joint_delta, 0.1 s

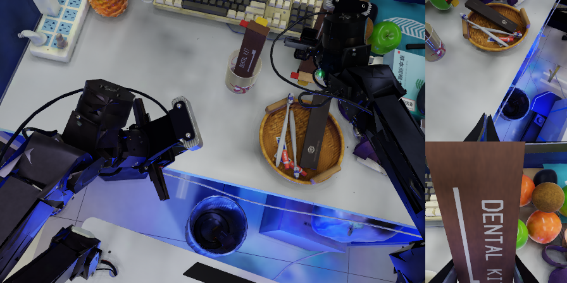R joints 34 131 123 -29 22 16, 564 -8 183, 80 10 -59, 12 -99 0, 44. L joints -10 53 52 -49 30 34, 237 178 201, 44 -59 -68, -81 -59 0, 0. Camera 80 120 755, 32 2 -95, 32 -94 8

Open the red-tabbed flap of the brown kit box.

R509462485488480496485
